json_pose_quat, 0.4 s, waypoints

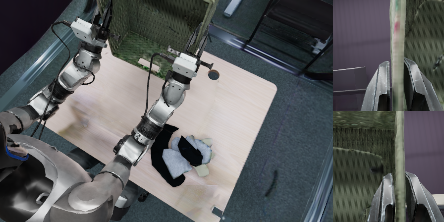R 456 -155 372, 80 1 60, 9 -99 -10, 10. L 432 103 346, 83 0 56, 8 -99 -12, 11. Camera 123 -249 762, 28 16 -94, 49 -87 0
{"right": {"position": [0.456, -0.155, 0.372], "rotation": [0.064, -0.446, 0.024, -0.893], "gripper": 0.010}, "left": {"position": [0.432, 0.103, 0.346], "rotation": [0.065, -0.467, 0.035, -0.881], "gripper": 0.011}}

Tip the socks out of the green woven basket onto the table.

{"right": {"position": [0.471, -0.129, 0.382], "rotation": [0.071, -0.473, 0.019, -0.878], "gripper": 0.000}, "left": {"position": [0.441, 0.129, 0.355], "rotation": [0.071, -0.488, 0.027, -0.869], "gripper": 0.000}}
